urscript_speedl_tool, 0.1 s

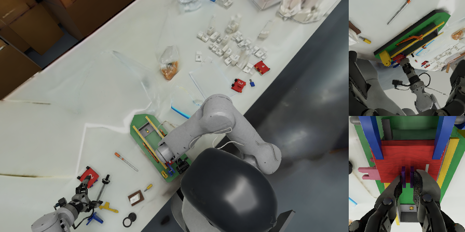R -30 1088 103, 0 100 1, -78 0 -63, 16. L -372 933 -63, 23 83 51, -29 -44 85, 119. Camera 1186, 0 95 30, 100 0 0

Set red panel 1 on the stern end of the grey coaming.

speedl(in_tool([0.003, 0.020, 0.000, 0.00, 0.00, 0.00]), a=5) # right
rq_move(232) # right
speedl(in_tool([0.000, 0.000, 0.000, 0.00, 0.00, 0.00]), a=5) # left
rq_move(1) # left
